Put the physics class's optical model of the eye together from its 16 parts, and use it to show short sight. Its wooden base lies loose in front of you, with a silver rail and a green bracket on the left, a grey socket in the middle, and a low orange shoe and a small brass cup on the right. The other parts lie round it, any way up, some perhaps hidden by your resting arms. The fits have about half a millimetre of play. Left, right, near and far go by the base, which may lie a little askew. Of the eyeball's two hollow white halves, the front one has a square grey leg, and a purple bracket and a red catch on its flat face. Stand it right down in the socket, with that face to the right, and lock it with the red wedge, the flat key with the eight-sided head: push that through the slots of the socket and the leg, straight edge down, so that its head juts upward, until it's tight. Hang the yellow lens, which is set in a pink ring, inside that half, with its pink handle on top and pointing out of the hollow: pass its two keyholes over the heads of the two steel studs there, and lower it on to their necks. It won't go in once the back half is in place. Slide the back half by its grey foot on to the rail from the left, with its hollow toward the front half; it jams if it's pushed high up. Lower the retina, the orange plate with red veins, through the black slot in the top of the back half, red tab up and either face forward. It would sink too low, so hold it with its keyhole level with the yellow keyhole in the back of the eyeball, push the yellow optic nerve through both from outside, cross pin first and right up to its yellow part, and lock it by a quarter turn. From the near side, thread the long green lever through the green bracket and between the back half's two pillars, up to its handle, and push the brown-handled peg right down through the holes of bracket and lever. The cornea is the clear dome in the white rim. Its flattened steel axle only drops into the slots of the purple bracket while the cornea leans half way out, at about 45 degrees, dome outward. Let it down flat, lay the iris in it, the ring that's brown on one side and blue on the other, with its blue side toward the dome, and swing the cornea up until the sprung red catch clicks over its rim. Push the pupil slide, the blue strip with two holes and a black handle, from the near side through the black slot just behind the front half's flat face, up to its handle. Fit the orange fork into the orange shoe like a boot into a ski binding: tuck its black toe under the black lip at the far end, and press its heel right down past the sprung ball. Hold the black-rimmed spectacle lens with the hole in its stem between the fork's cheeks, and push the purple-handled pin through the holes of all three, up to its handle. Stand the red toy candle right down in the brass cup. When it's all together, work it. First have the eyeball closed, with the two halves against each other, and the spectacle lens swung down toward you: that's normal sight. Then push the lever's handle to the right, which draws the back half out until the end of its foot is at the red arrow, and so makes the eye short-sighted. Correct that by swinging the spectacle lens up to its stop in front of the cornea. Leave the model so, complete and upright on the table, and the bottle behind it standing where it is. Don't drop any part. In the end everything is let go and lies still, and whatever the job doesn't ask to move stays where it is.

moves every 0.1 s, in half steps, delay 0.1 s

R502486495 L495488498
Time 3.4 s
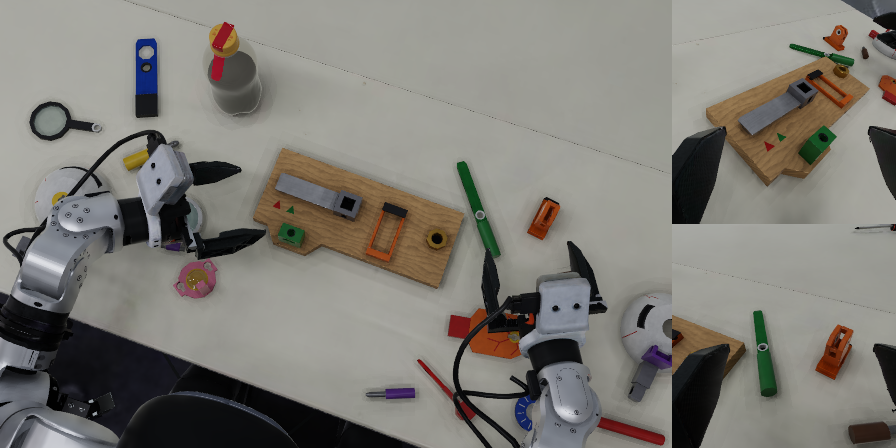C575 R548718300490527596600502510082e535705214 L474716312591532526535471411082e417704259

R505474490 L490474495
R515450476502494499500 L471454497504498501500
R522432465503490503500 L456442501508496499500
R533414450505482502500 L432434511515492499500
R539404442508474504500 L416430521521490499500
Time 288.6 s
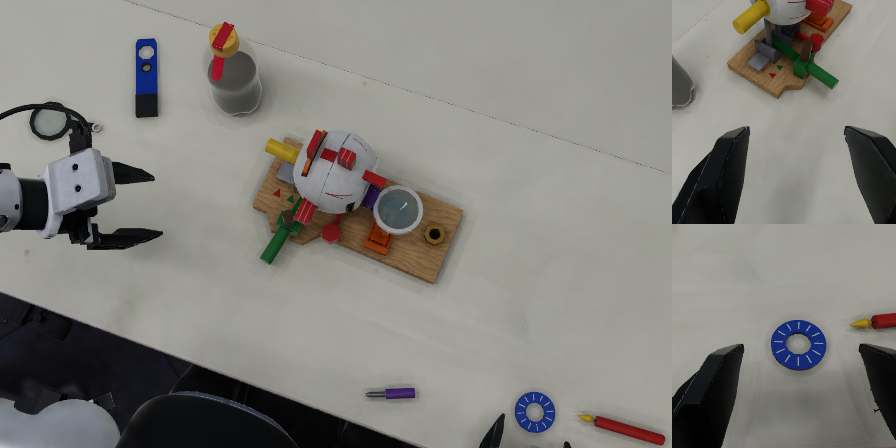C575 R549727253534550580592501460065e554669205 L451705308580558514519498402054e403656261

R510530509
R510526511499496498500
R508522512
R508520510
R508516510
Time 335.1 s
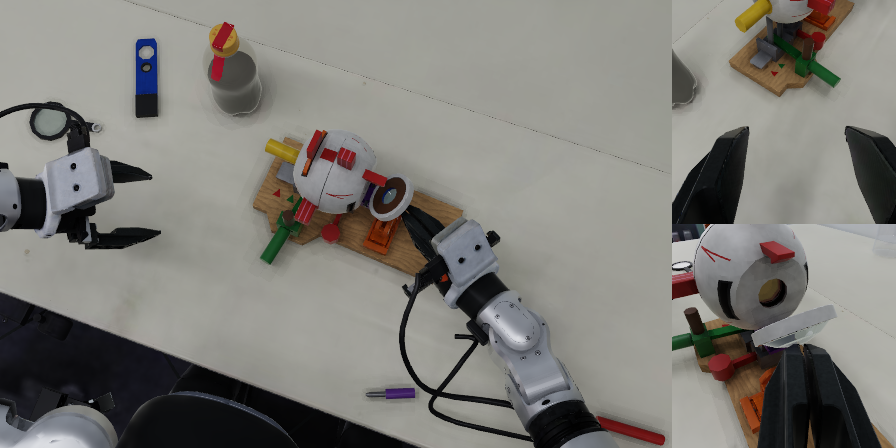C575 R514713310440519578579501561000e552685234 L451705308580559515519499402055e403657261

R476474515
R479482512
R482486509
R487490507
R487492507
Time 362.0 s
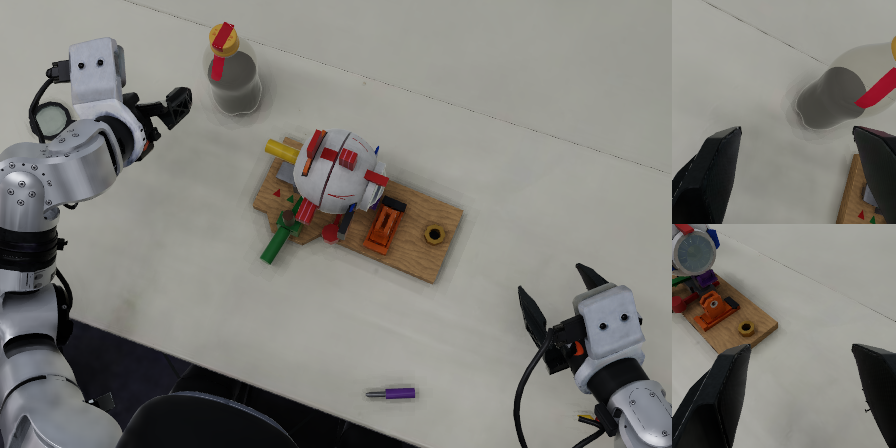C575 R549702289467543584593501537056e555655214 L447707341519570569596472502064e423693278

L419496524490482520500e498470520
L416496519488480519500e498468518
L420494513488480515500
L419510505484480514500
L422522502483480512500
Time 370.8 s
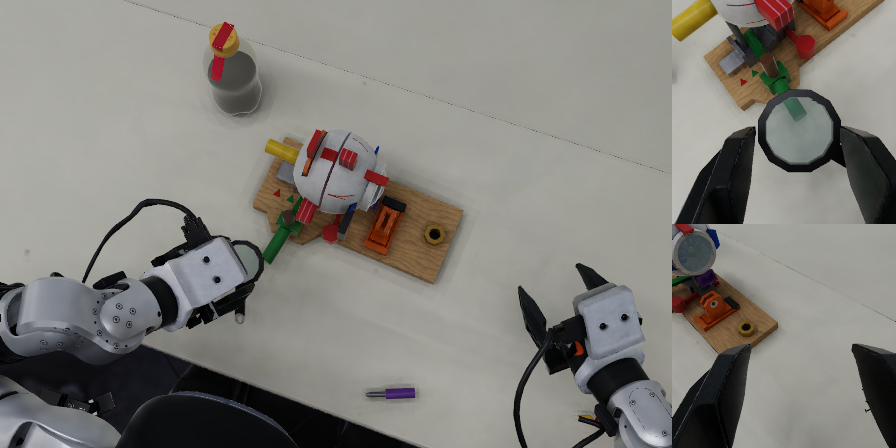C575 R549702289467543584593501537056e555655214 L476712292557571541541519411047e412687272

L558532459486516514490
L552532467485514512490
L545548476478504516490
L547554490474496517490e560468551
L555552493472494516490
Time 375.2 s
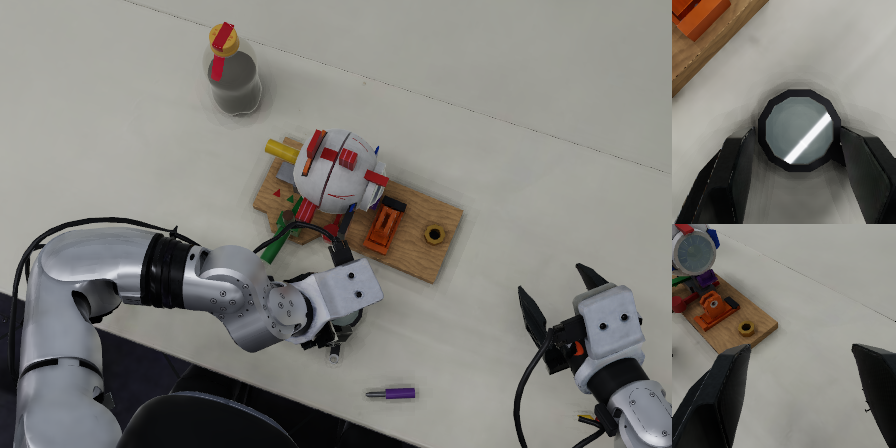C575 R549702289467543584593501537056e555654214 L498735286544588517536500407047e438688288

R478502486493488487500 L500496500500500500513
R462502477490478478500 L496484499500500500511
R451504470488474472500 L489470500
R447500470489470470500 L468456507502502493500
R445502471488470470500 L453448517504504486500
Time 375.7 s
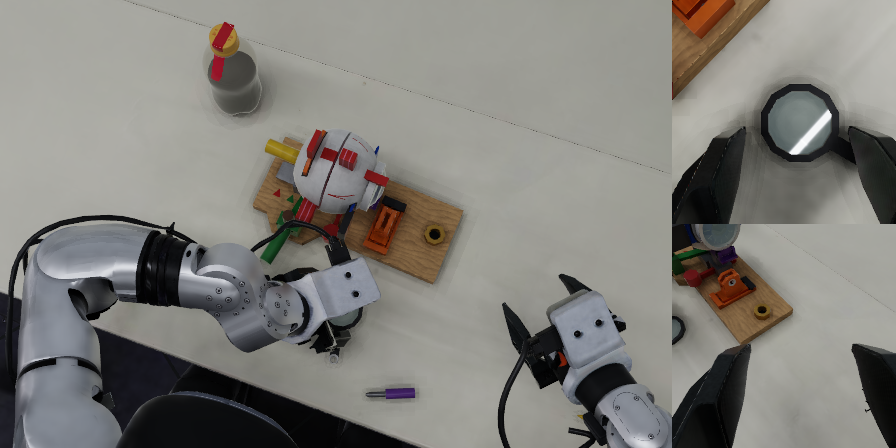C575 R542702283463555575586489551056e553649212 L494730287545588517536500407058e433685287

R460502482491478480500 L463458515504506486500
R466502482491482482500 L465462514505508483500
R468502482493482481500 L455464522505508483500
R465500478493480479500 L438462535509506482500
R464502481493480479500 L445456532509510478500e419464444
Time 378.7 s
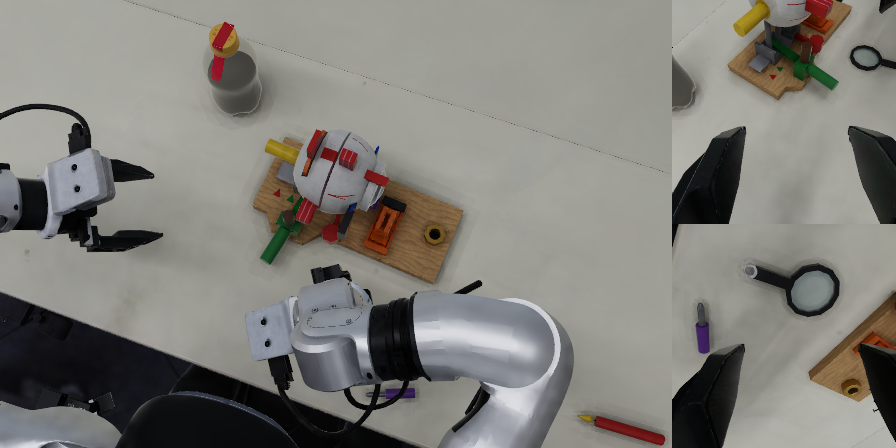C575 R500718281511599510476493597064e527652267 L451705308580558515519499402058e404655262

R487528524497484484500
R493520524499488485500
R498510520502492489500
R497508516503492490500
R497508516501492491500
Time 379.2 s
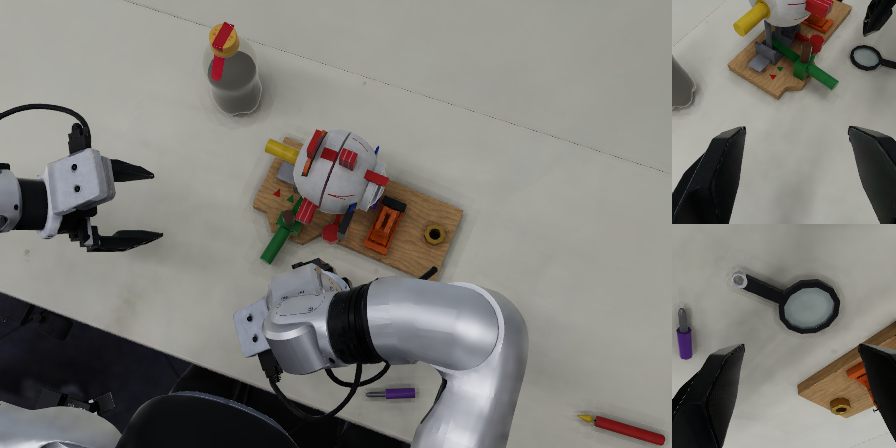C575 R498723283518598508469498595064e520653269 L451705308580558515519499402058e404655262

R495508517501492491500
R496508518503492490500
R496510518503492490500
R497506516504492492500
R501500515504496494500
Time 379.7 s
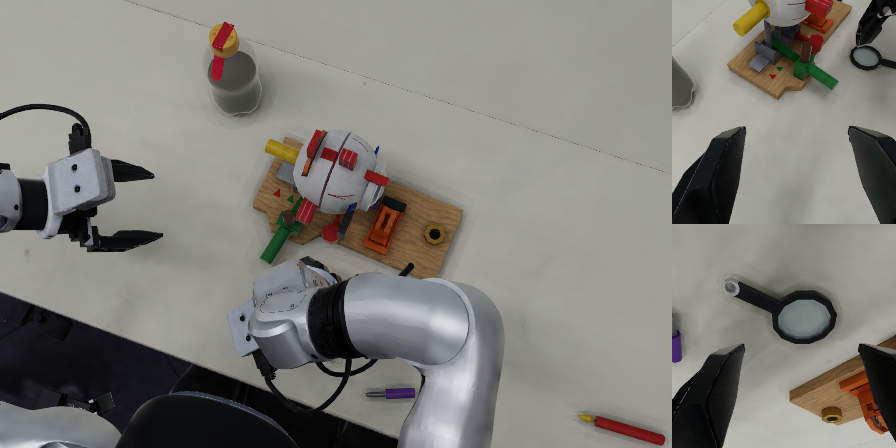C575 R496726285522597506464502593064e517654270 L451705308580558515519499402058e404655262

R504496511505498496500
R501494510503498497500
R501494510503496497500
R501496510505496496500
R502498506
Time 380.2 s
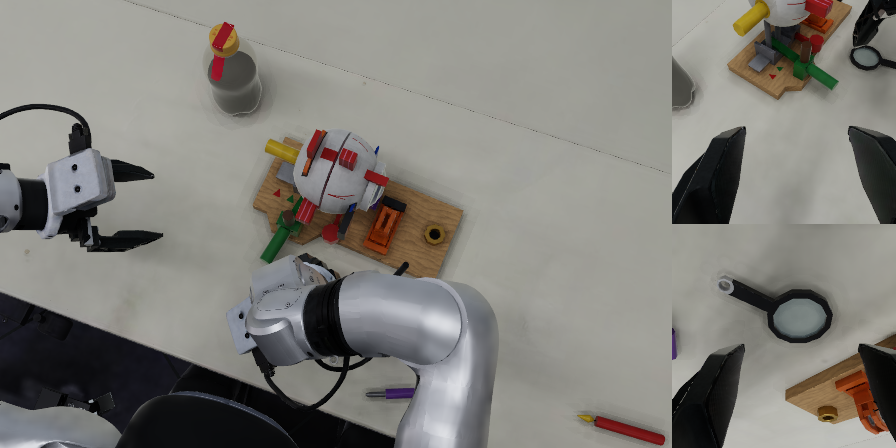C575 R496725285523597507463502593064e516654270 L451705308580558515519499402058e404655262

R501498504
hold
hold
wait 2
R504516501
R507530502500502500500
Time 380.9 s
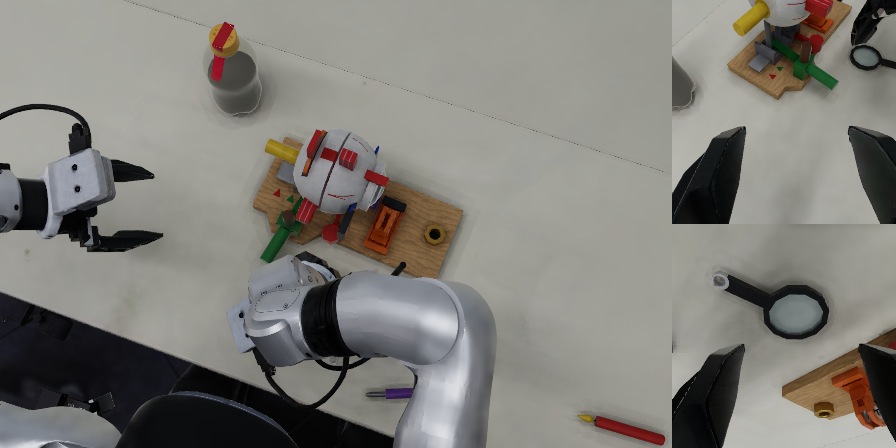C575 R497725286524597508463501593064e515655270 L451705308580558515519499402058e404655262

R506532500
R505528502
R505524502502502499500
R504524501
R504520501
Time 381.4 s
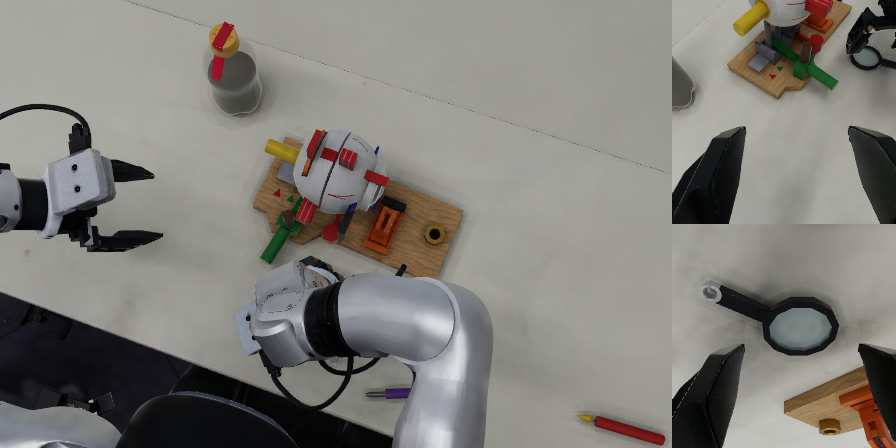C575 R498731286524597509464501593064e515659271 L451705308580558515519499402058e404655262

R504518501
R503518501
R503520501
R502516499
R499510498499502503492
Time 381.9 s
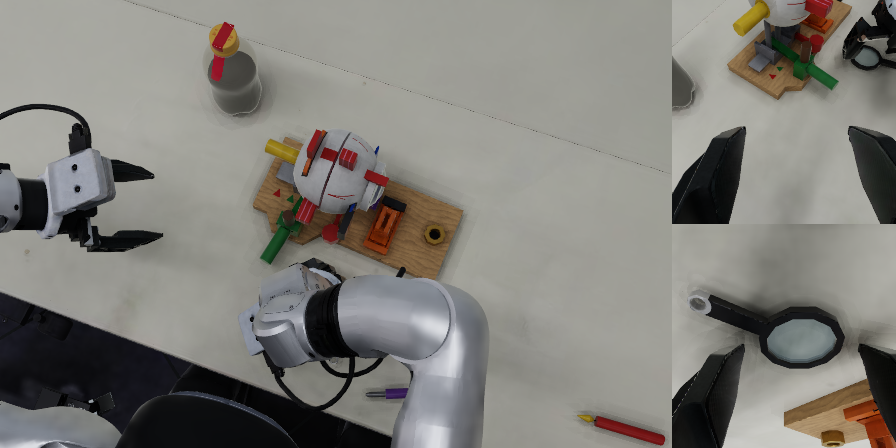C575 R499735286525597509464500593064e515661271 L451705308580558515519499402058e404655262

R499506498499502503492
R499504498499502503495
hold
hold
hold
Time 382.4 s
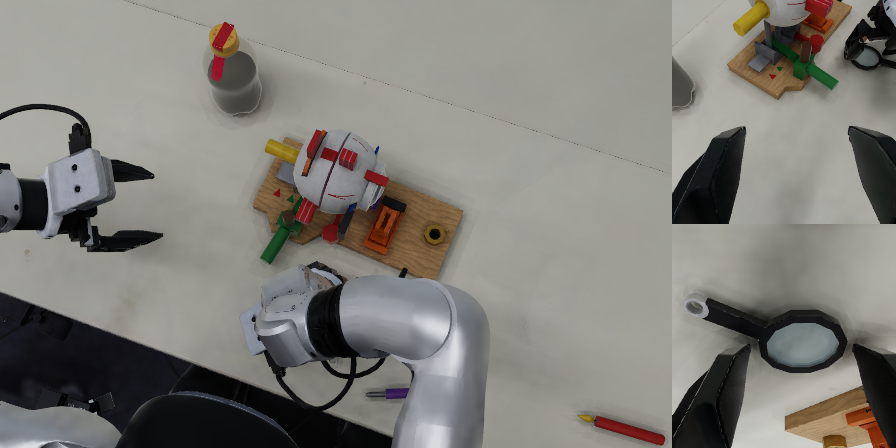C575 R499735286524597509465500594057e516662271 L451705308580558515519499402058e404655262

R499502498500500500460
R499502498500500500460
R499502498498500501460
R499502498498500501460
R499502498498500501460
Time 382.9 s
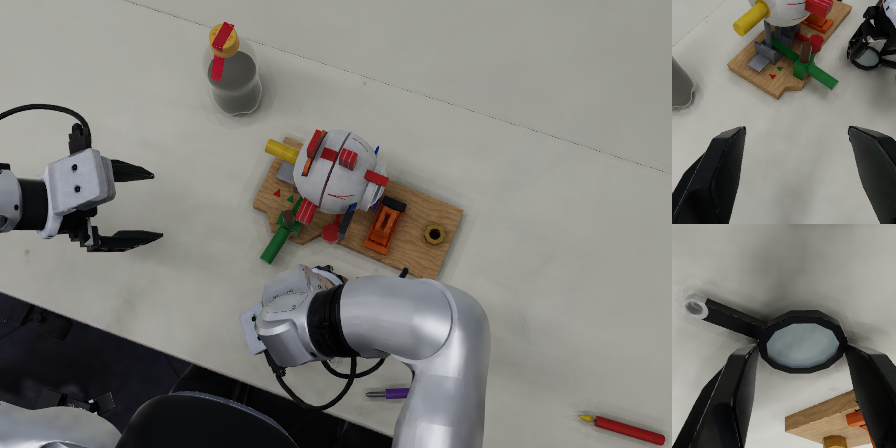C575 R499735286524597509465500594047e516662271 L451705308580558515519499402058e404655262

hold
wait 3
R500488500
R500472500
R498452501501496502490 L513492493497506492500
R498440501503492503490 L526484489495510487500
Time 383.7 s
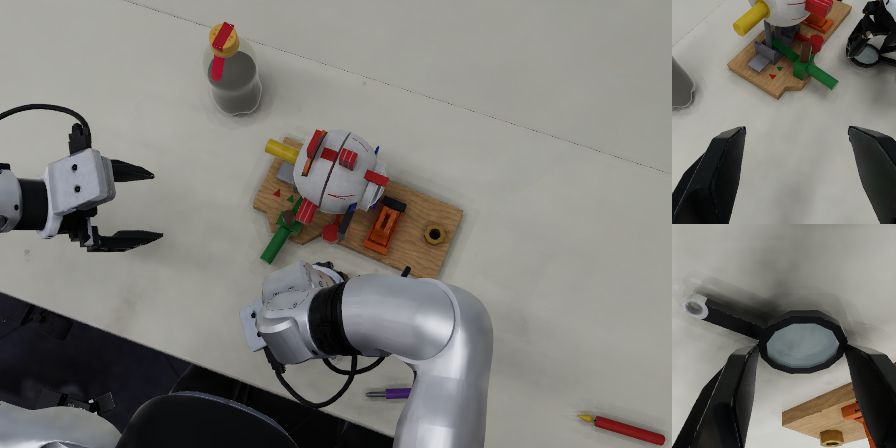C575 R499731288523597510465499593047e517659270 L452705307581557514518498402058e404656262

R496436499505480509490 L543472485494516477500
R492438501505472515490 L555464483492520471500
R490438501507464519490 L562460478491522467500
R487438505509460520490 L560460479491522467500
R487436505512460521490 L558458479492522467500
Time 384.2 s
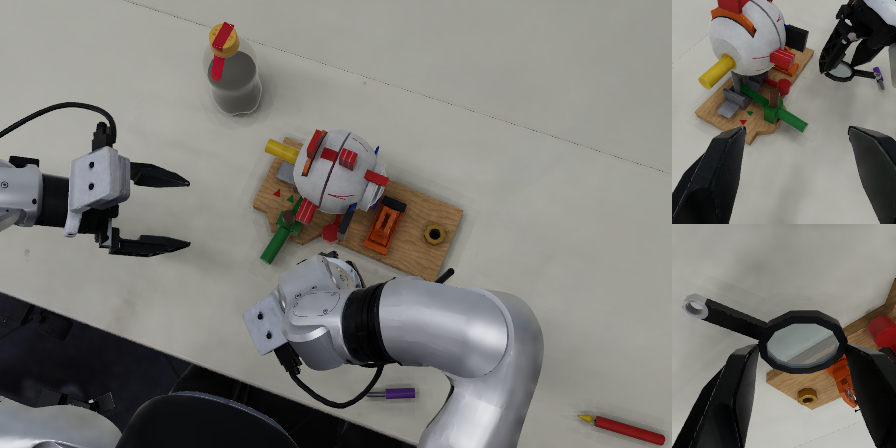C575 R499716289509598518448489585047e527647265 L464698303593538496501489401058e404663266

R487438505511460519490 L560458479492524467500
R487438505511458519490 L558458479493522468500
R487438507511458519490 L560458479491522469500
R489438506510458518490 L558458478491522469500
R489438506510458518490 L560458477491524467500
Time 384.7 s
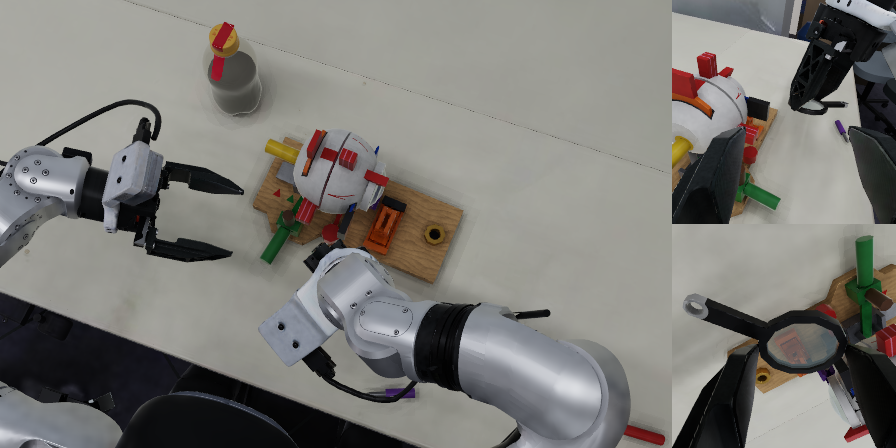C575 R498705290489596525432474569047e537640256 L476690299597516480483485403058e406671270

R488434508513460519490 L558464478493520473500
R489436510513462519490 L555470481495516479500
R489452506510472511490 L539482484495510487500
R489458506510476509490 L531488485497506492500
R492462507508480510490e514510491 L525492487
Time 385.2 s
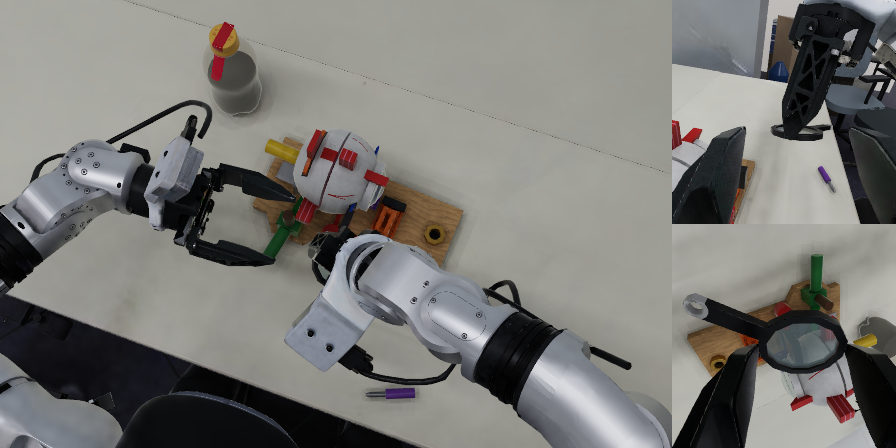C575 R497694291472592526422462550047e543640248 L486686296596501471472484405058e411678275

R494462508508480510490e514510491 L525492487
R494466508507484508490 L523494488
R494472506506488506490 L516494490
R496478506506492506490 L509494490
R496478506505492507490 L506494492
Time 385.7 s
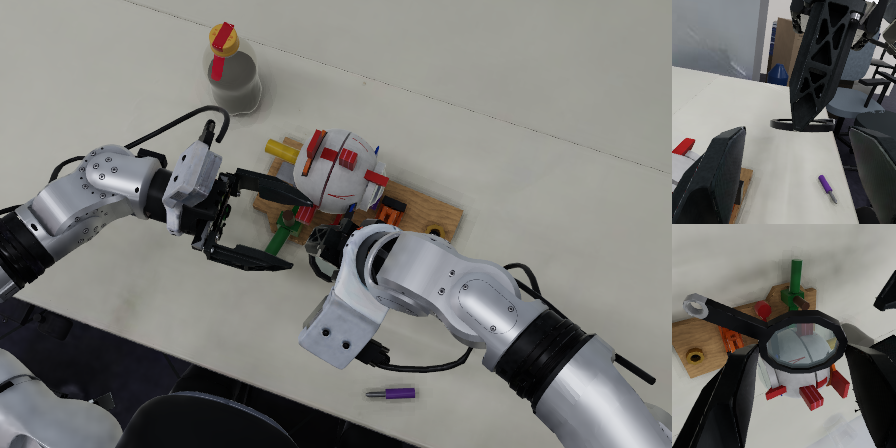C575 R496689292464590526420456540047e545641247 L489686295596501471472483405058e412679276

R496476506505490507490 L504494492
R496474506505490507490 L504494492
R497478503504492505490 L504494494
R497484503503494503490 L504494494
R497490503 L501496497
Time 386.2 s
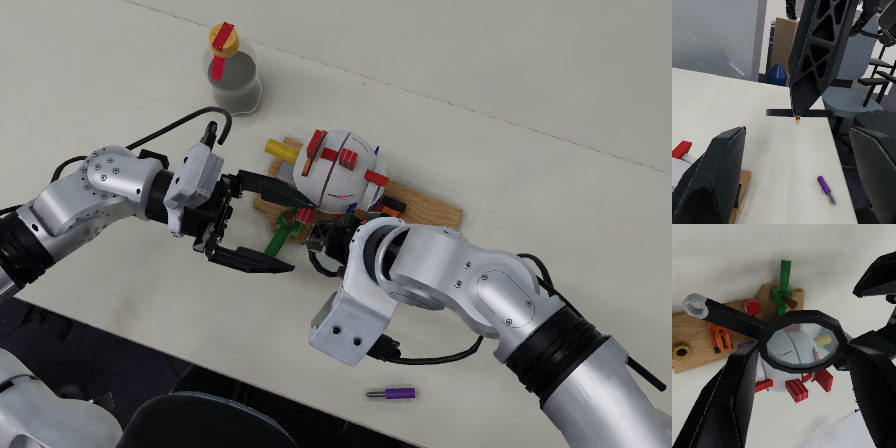C575 R496686292460588525419453534047e546641246 L490685294596500470471484406058e412679276

R497492503
R497492503
R496492501
R496494501
R496496501
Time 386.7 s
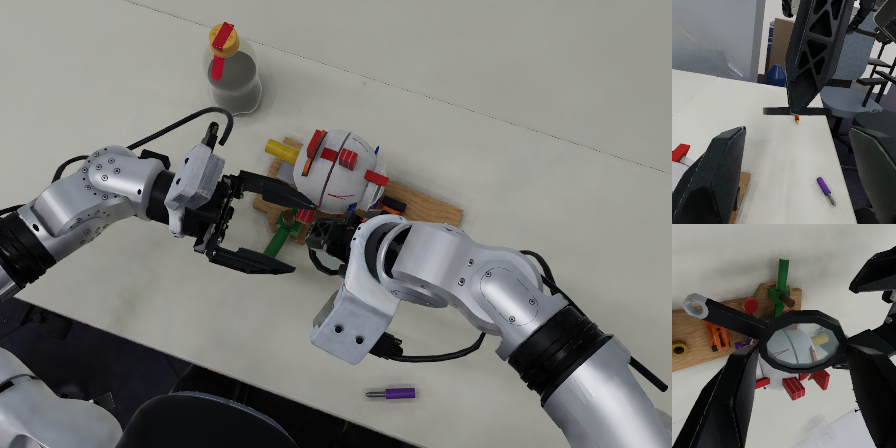C575 R496685292459588526419453534047e546641246 L490685294595500470470484406058e412679276

R496496501
hold
hold
hold
hold
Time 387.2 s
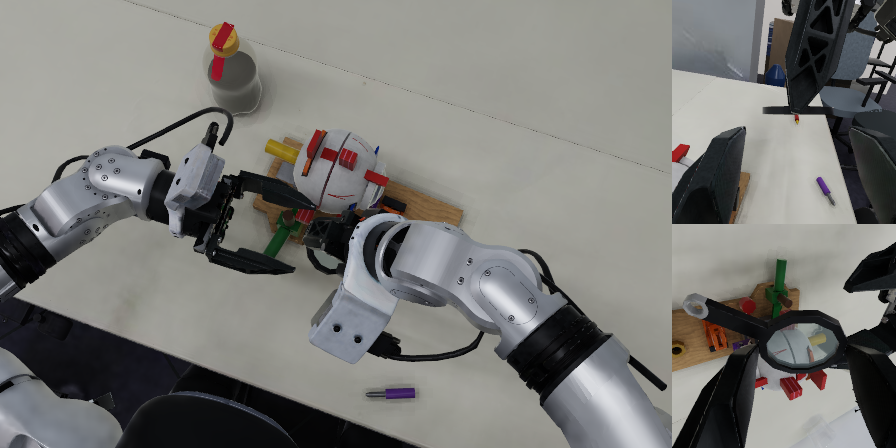C575 R496685293459588526419452533047e545641247 L490685294595500470470484406058e412679277

hold
L513500495
L524500489
L525500487
L523504488500502500500
L520504491
L520504491
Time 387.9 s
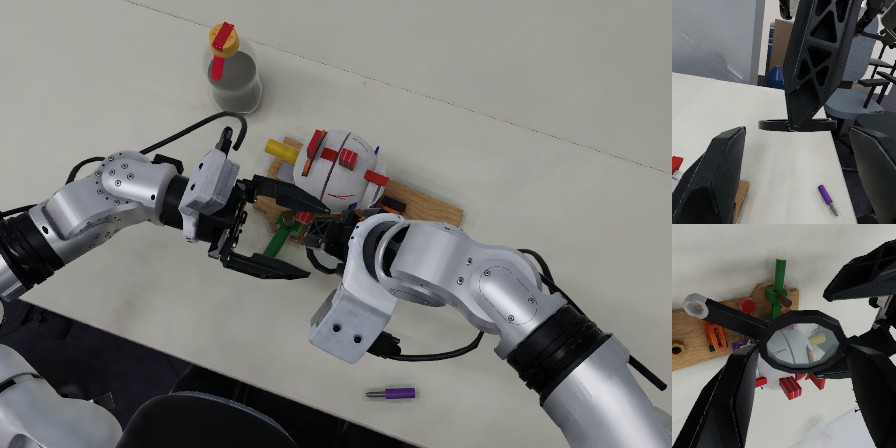C575 R496685293459588526419452533047e545641247 L494684292595500470470485406058e413680278

L518504491
L514504493
L514504493
L516504492
L513504493
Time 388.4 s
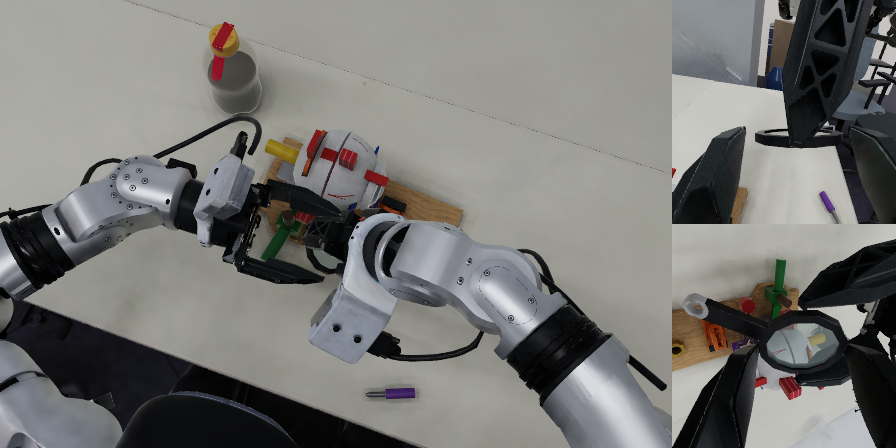C575 R496685293459588526419452533047e545641247 L497684292595500470470485406058e415681279

L507504495
L503504497
L503502497
L503502497
L503502497
L501502497500500500460
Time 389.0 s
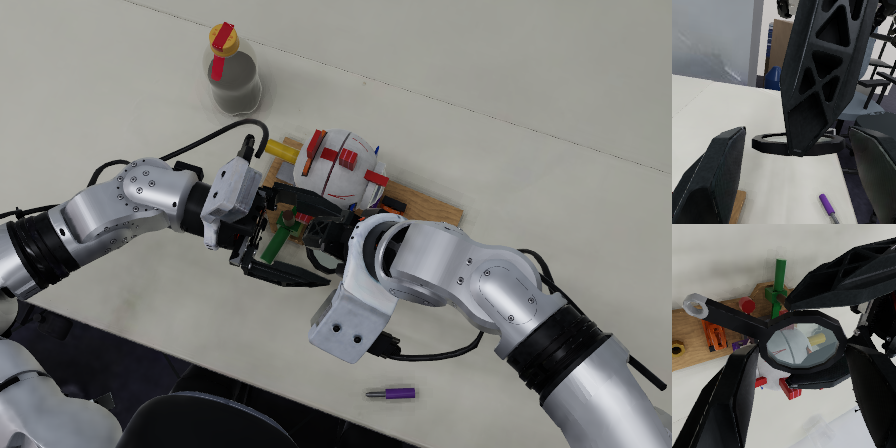C575 R496685292459588525419452533047e545641247 L498685291595500470470485406053e415681279

L502500499500500500460
L499500498500500500460
L499500498500500500460
L499500498500500500460
hold
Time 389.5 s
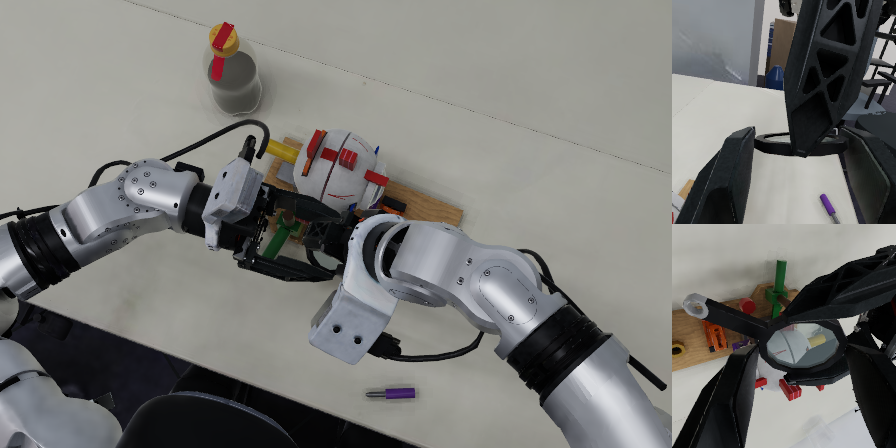C575 R496685292459588525419452533047e545641247 L498685291596500470471485406047e415681279

hold
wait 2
R500500500501502502514
R500500500501502502513
R500500500500502500511
R501502496 L500500506
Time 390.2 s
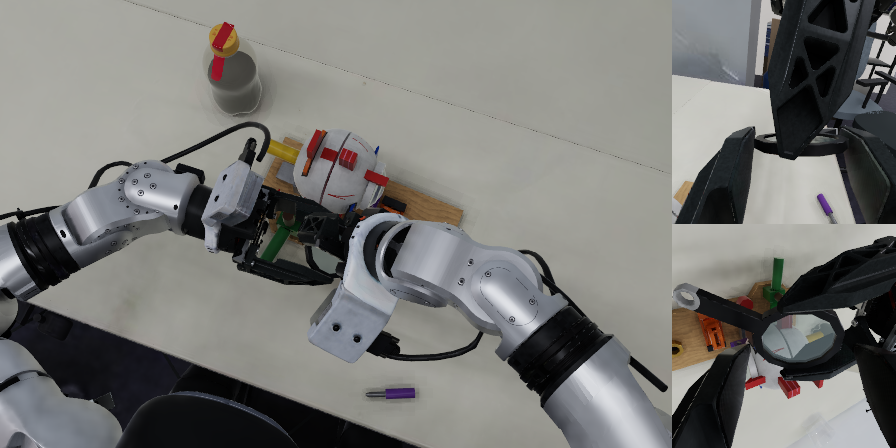C575 R495685293458587526419451534058e546641246 L498685290595500469469485406047e415681279

R501502497 L500500506
L499500504
hold
R506490494
R511476490
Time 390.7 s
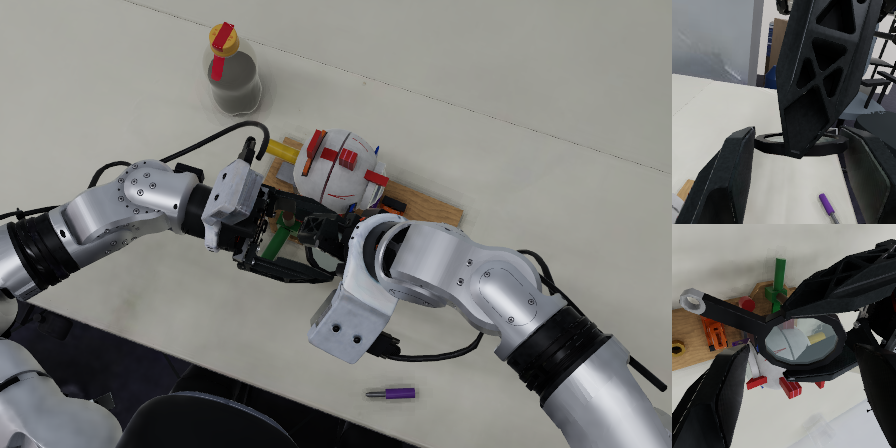C575 R496684292460588526419453534058e546641245 L498685291595500470471485406047e415681279

R521464486499502503500 L503504503510498503490
R525460487499504504500 L506510504517496507490
R530476488494516513500 L510518505530492513490
R530494488490524519500 L513522506538492516490
R530512488485530522500 L513524506543490519490
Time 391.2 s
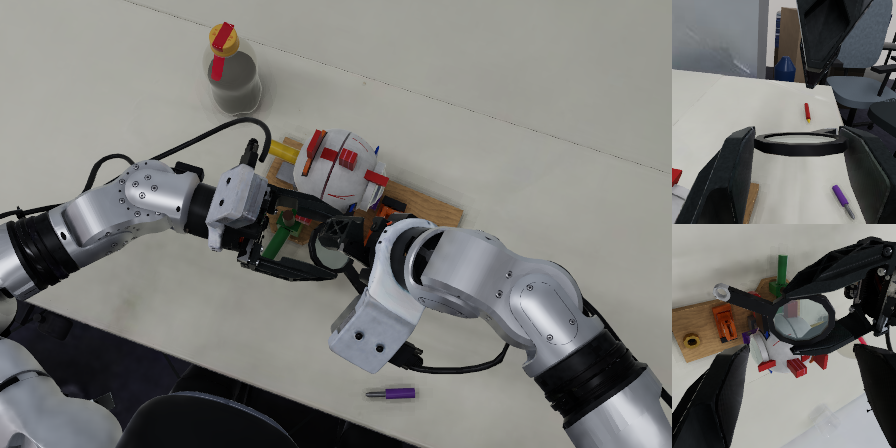C575 R502678289456585528426448543058e549641239 L499687292596511476476500403047e415680280

R532526489483532523500 L513526508541490520490
R532528489481534524500 L511528507541490520490
R532528489481534524500 L513528508541490520490
R530526489481534524500 L512528509543488521490
R532526489481534524500 L512526509543488521490
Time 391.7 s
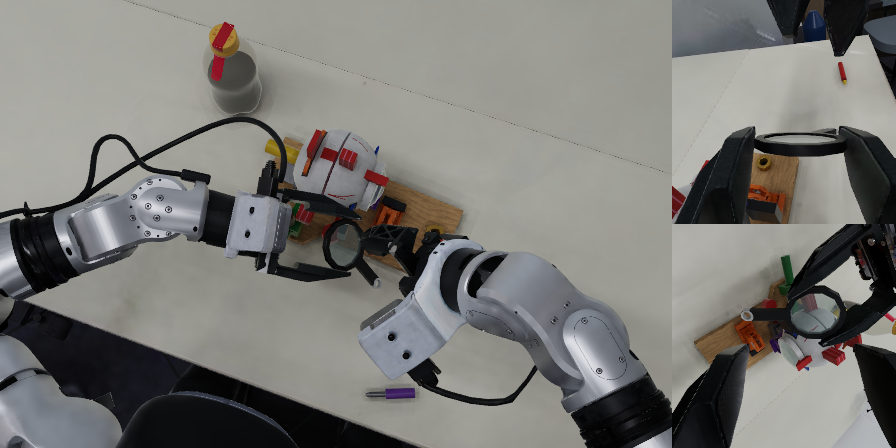C575 R509682287449581529447444563058e552644232 L502692294595528488482523404047e416678281

R532526489481534526500 L512528509541488521490
R531526487481534526500 L512528511541490520490
R531528487481534526500 L512528511541490520490
R531528487481534524500 L512526509543490519490
R532528489481534524500 L512526511543488521490
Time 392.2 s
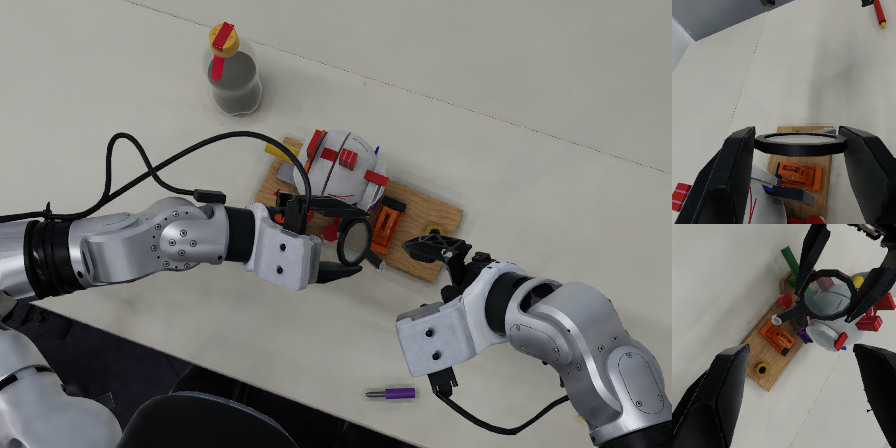C575 R516687285443575534476445580058e554647225 L504696296590542507484548414047e419676283

R532526489483534523500 L512526511543488521490
R531526487481534526500 L510528511543488521490
R531526487481534526500 L509528514543488519490
R531526487481534526500 L509526514543488519490
R535526490481536526500 L509524514543488519490
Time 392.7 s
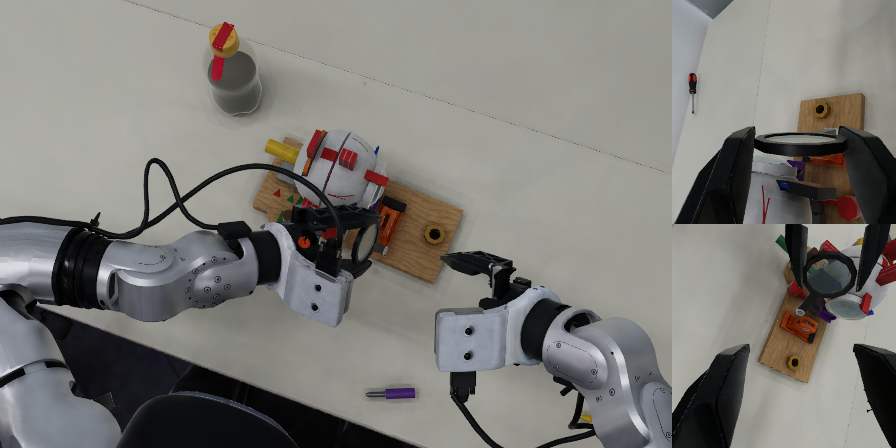C575 R523691283440569540506454588058e554649219 L507702298583549527482569430047e426677287

R537528489481536526500 L508522516543488519490
R535528490481536526500 L508522516543486519490
R537526489481536526500 L506522517532490514490
R536526487481536526500 L502520518525492510490
R538526487481536524500 L500510517515496505490
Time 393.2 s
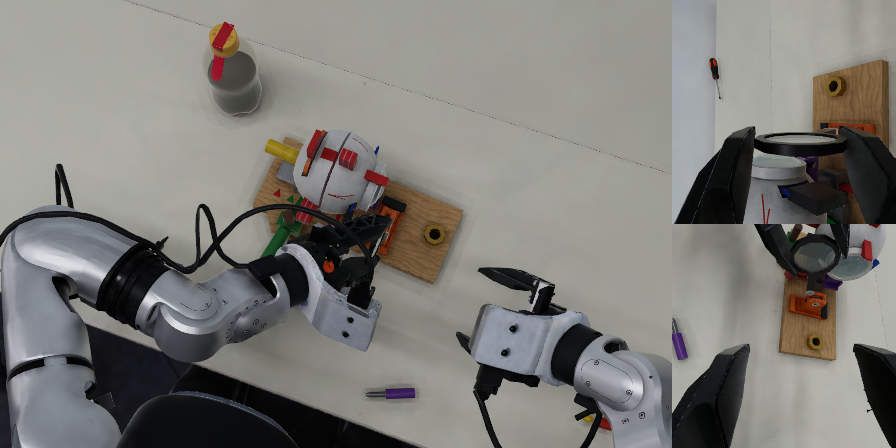C575 R531696281439563548539470587058e554650216 L508707301573550545477582447047e436678290

R536526487481536524500 L505500507509500501490
R536528487481536524500 L506494504506500498490
R536528487483536523500 L505494502506500498490
R526520491487526517500 L505494502506500498490
R523518492488522515500 L504494501
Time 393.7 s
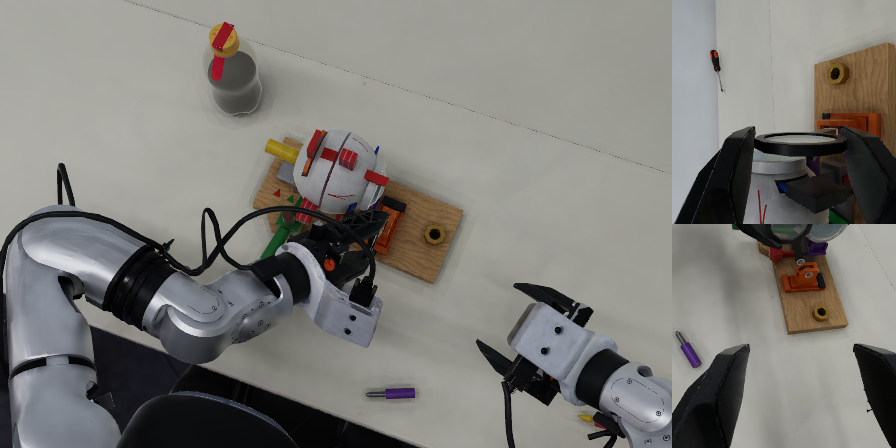C575 R537700279441559555560485579058e554651214 L508708302573550547476583449047e437679291

R520518491490520514500 L504496501
R519520489488520513500 L503496501
R518516490489518512500
R518516491491516512500
R518518490491516512500
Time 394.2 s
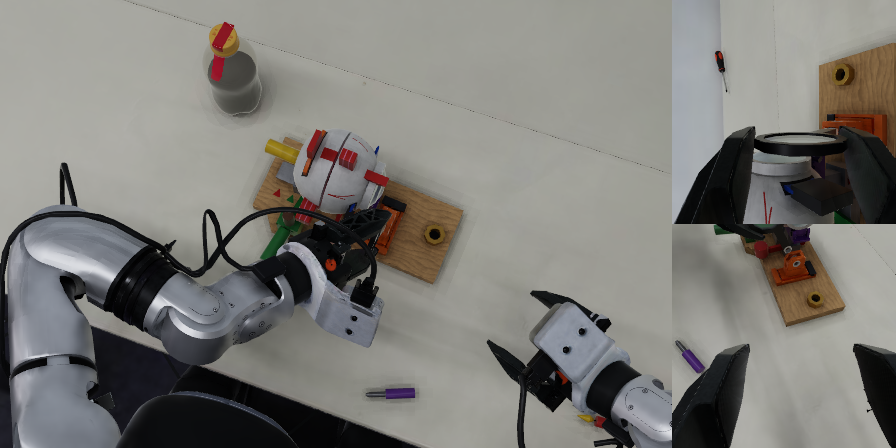C575 R540702278444558559570495571058e554651213 L509707302573549547477583450047e437679291

R518516490491516510500
R512512492492512507500
R508510493493508505500
R504510492494504502500
R504510492
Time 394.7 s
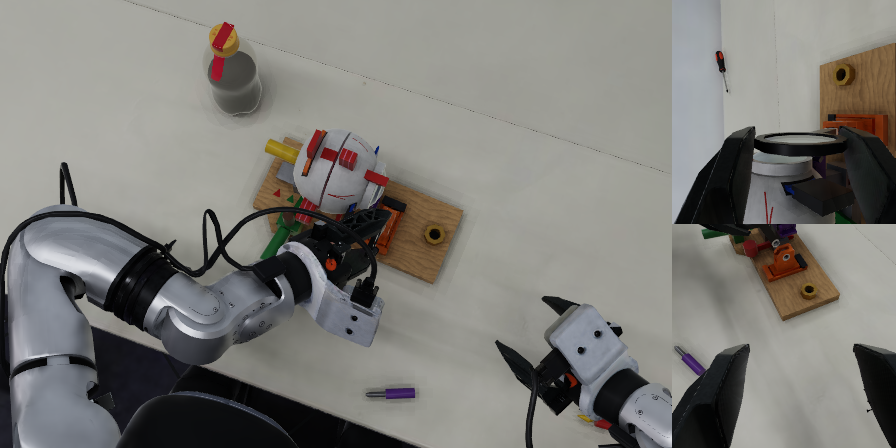C575 R542703278445557561574500567058e554651213 L509707302573549547477583450047e437679291

R502508493
R502508493
R502506495
R501504496
hold
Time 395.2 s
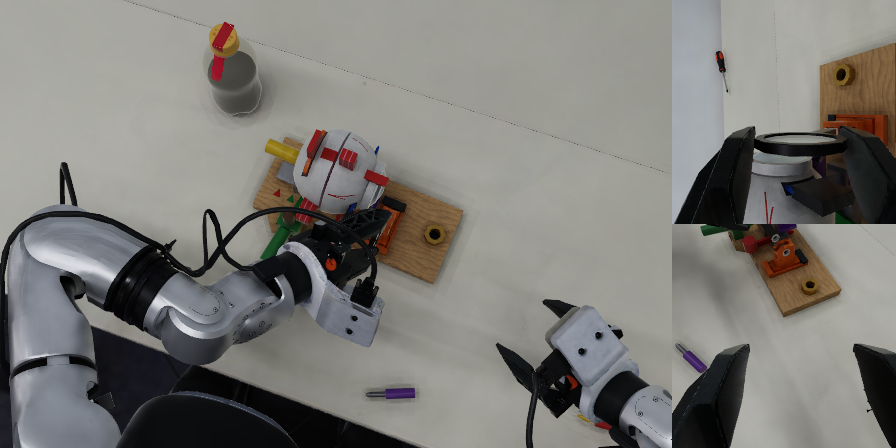C575 R542704277445558561575501566058e554651213 L509707302573549547477583450047e437679291

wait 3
L499502503
L500504506501500497490
L500506506
L498506507
L498506505
L498506505
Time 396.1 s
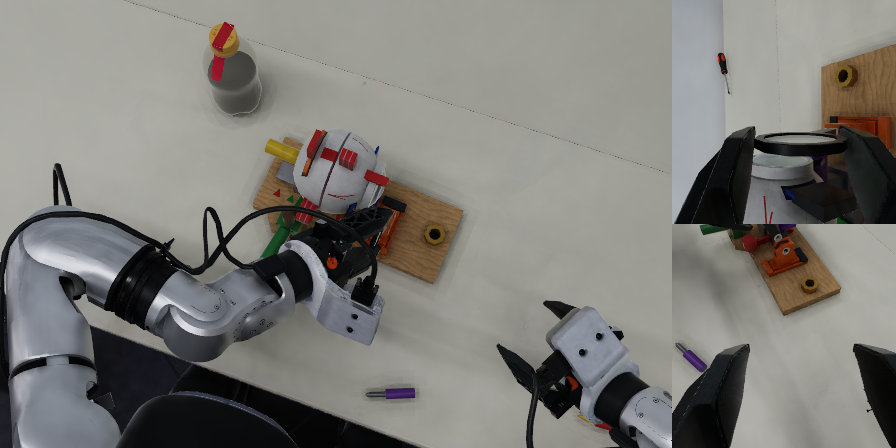C575 R543704277446558561575501566058e554651213 L509708302574547547478584451047e437679290

L498508505
L498510505
L498512505
L498514507
L498510505
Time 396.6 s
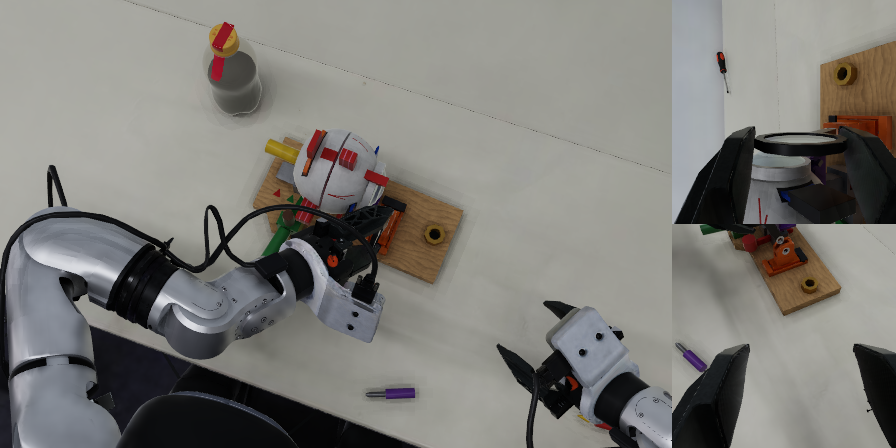C575 R543704277446558561575501566058e554651213 L509709303574547547478584451047e436679290

L497508503
L496506501
L496506501
L496506501
L496506501
L496506501
L496506499
L496506499
